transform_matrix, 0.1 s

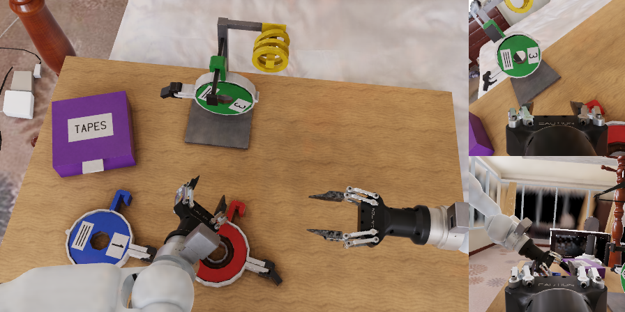R 438 -124 300, -6 100 -1, 100 6 7, 60. L 501 78 183, 84 -7 -53, -34 -83 -44, 67. Camera 151 -32 1072, 44 7 -90, 17 -99 0
right matrix: -0.068 0.996 -0.056 0.438 0.002 0.056 0.998 -0.124 0.998 0.068 -0.006 0.300; gripper: 0.060
left matrix: 0.413 -0.343 0.843 0.501 -0.556 -0.829 -0.065 0.078 0.722 -0.441 -0.533 0.183; gripper: 0.067

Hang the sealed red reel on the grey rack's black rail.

right matrix: -0.068 0.997 -0.047 0.439 -0.001 0.047 0.999 -0.126 0.998 0.068 -0.002 0.300; gripper: 0.061
left matrix: 0.485 -0.438 0.757 0.474 -0.577 -0.811 -0.100 0.063 0.658 -0.388 -0.645 0.186; gripper: 0.068
